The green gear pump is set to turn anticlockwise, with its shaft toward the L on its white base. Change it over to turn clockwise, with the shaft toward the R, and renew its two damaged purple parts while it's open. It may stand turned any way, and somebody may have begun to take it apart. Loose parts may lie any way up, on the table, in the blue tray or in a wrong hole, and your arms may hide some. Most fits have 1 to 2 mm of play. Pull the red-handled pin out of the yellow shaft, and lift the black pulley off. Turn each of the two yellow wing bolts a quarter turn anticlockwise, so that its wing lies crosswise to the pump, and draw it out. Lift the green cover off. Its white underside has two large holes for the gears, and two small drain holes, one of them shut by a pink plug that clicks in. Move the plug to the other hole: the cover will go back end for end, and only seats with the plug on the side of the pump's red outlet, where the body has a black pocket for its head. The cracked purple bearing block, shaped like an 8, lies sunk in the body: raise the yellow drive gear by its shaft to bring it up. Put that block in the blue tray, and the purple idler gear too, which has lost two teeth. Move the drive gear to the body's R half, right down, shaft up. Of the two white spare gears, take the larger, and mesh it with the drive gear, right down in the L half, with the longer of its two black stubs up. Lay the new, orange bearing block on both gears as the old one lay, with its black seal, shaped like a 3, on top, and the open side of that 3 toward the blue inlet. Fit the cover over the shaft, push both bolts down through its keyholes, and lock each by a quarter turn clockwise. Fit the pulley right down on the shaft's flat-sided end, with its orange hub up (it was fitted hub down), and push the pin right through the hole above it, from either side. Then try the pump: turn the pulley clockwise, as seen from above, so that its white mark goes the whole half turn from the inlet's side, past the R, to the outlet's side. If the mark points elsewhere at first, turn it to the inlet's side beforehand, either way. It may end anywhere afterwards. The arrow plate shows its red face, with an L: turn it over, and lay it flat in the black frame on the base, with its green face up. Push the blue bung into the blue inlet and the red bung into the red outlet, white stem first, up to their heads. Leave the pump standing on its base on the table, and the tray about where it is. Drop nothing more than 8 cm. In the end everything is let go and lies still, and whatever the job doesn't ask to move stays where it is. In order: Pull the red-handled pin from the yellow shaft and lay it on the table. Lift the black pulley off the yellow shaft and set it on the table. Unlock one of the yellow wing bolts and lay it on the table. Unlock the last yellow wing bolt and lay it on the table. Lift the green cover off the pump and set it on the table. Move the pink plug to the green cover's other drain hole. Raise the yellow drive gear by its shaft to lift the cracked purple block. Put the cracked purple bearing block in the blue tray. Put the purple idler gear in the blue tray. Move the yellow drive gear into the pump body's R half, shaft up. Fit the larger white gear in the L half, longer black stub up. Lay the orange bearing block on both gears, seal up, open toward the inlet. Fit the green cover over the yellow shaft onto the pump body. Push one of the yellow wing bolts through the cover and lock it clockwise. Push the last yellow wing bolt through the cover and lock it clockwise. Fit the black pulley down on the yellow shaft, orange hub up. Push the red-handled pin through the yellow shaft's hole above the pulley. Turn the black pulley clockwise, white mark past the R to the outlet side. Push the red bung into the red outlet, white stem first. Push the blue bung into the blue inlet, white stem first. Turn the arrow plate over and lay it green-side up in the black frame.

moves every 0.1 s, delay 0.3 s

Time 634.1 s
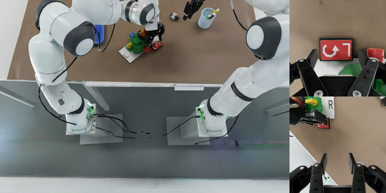C572 R563705432469591471569542559047e608611338 L522743416517597480425499433077e437625352

L506510497
L506510497
L506509498
L506507498
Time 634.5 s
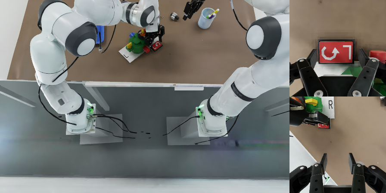C572 R563705432469591471569542559047e608611338 L522746415517597480425499433077e438626353

L506505498
L506504498
L506503499
L505503499
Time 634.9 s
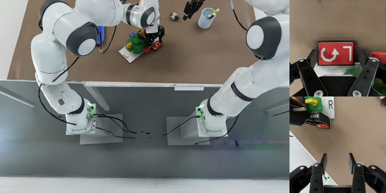C572 R563705432469591471569542559047e608611338 L523747415517597480425499433077e439626353

L504503500
L503502501
L503501501
L503501501
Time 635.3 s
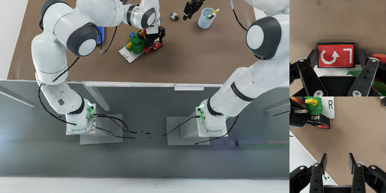C572 R563705432469591471569542559047e608611338 L523748414517597480425499434077e439627353

L503500501
L503500502
L502500502
L502500502
L502500502
L502500502
L502500502
L502500502
L502500502
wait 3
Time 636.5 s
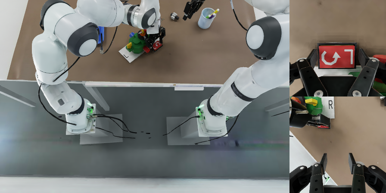C572 R563705432469591471569542559047e608611338 L524748415517597480425500434077e440627353

hold
hold
L499500499500500500460
L499500499500500500460
L499500499500500500460
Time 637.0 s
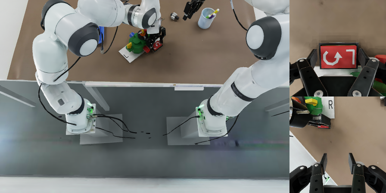C572 R563705432469591471569542559047e608611338 L524748415517597481425500434077e440627353

L500500500500500500460
L500500500500500500460
L500500500500500500460
hold
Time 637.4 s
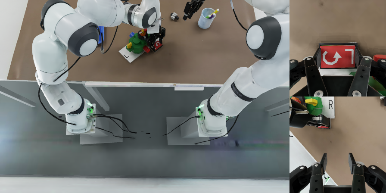C572 R563705432469591471569542559047e608611338 L524747415517597480425500434062e440627353

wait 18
L500498500
L500495500
L501490499
L501485498
L504473496
L506461493
L509448490500499499490
L507440486499498498490
L500450485
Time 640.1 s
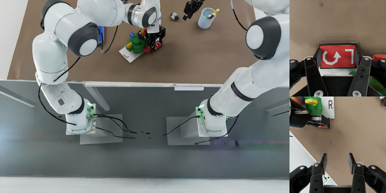C572 R563705433469591471569542559047e608611338 L525746415517596480425499434062e439627353

R498500499499501501516 L490459487495494494490
R496500498498502502516 L483467489491491489490
R490500496495504506516 L476473491488488485490
R484499493492506510500 L468477492487488482490
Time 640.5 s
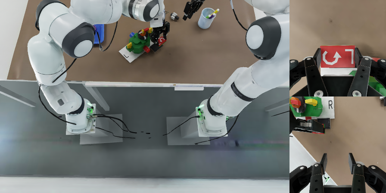C572 R563705433469591471569542559048e608611338 L530731413522595479425502433062e436624350

R477499490489508515500 L465477492487488481490
R474498488486509518500 L466476490487488481490
R471498487485510520500 L468475488488488481490
R471498486485510522500 L470475486488488480490
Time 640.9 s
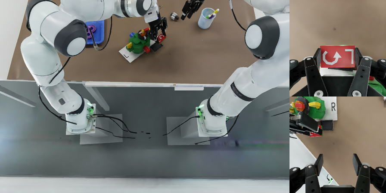C572 R559704431462587469569549553063e606612339 L527725413541586471436504423062e430621349

R470499486486510522500 L471475486488488480490
R470499484486510523500 L470475486487488480490
R470498484486510523500 L470475487487488480490
R470497483486510524500 L471474487488488479490
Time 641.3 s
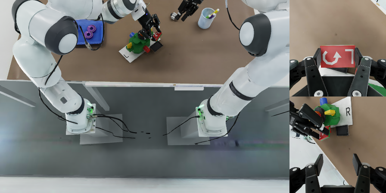C572 R549704429443573463563568537063e603612342 L522720414562571467449505414062e423618347

R471496484487510524500 L472474487488488479490
R471496484487511524500 L473474486488488479490
R471495484487511524500 L474474486488488479490
R471495484487511524500 L474473486488488479490
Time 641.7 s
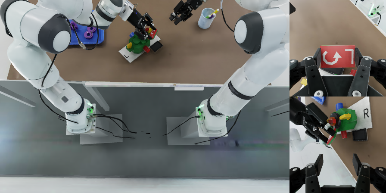C572 R540704425425554461550584519063e601613344 L516715414579552468462501408062e418616346

R471494485487511524500 L474473486488488478490
R471494485487512523500 L474473487488487478490
R471495486487512523500 L475473487488487478490
R472494485487512523500 L475473487488487479490
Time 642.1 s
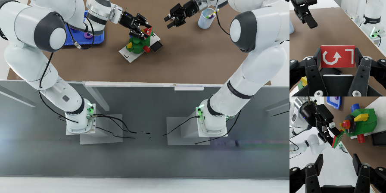C572 R530703421412531464533595501063e598615346 L511709414592529473474494404062e414615345

R472494486487512523500 L476472486488487479490
R475494487488512522500 L476472487489488480490
R483495491492510517500 L481477486492491485490
R486495493495508513500 L484480486495493488490
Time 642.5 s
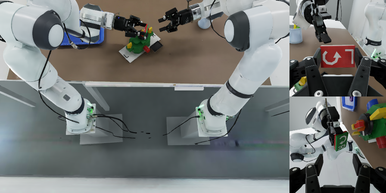C572 R520703417404507472512598484063e594616349 L505704414599506484485485402062e412615346

R488492496497507511500 L487481487496494490490
R488490497498506510500 L489481488497495491490
R490491496498505509500 L489483488498496493490
R491493496499505507500 L490484488498497494490
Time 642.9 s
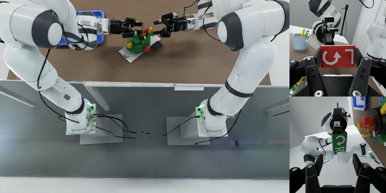C572 R515703415403494478499597476063e590618351 L502702414599493492491478403062e411615346

R495494497499504506500 L491485488499498495490
R495494498500504505500 L492485488499498495490
R494493498501503505500 L492485488499498495490
R493493498501503504500 L492485488499498495490
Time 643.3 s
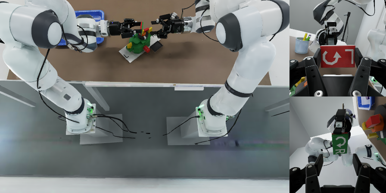C572 R511702414403488481494596473063e589618351 L501700414599488497494475403062e411615346

R493494497501503504500 L492486488499498496490
R495495498501503503500 L492487488500498497490
R497495499501503503500 L493487488500499497490
R498496499501503503500 L494487488
